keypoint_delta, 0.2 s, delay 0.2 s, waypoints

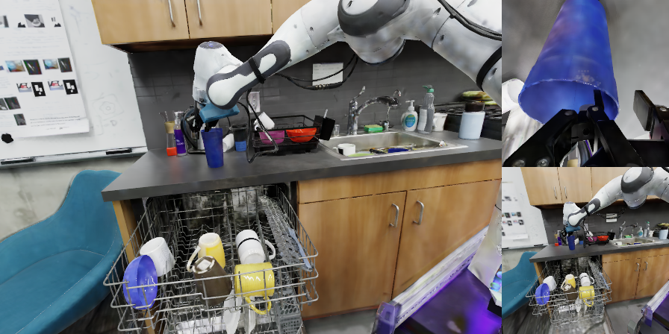R -204 166 933, -29 84 46, -79 7 -61, 36. Camera 306, -2 32 95, 100 7 0

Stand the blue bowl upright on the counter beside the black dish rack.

R519455442497502496505501502
